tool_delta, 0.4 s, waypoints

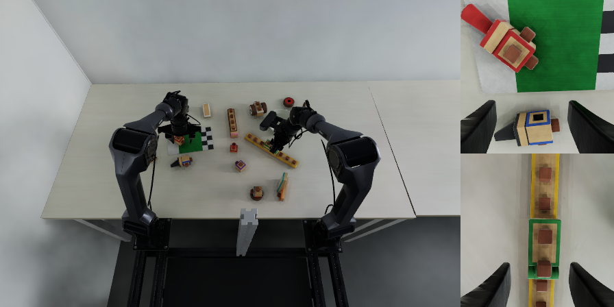R 183 850 514, -19 97 12, 58 1 82, 49. L -204 849 533, -8 100 -1, 99 8 6, 62. Camera 934, 0 88 48, 100 0 0

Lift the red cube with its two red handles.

R500500500500500500501 L533486503492499424501
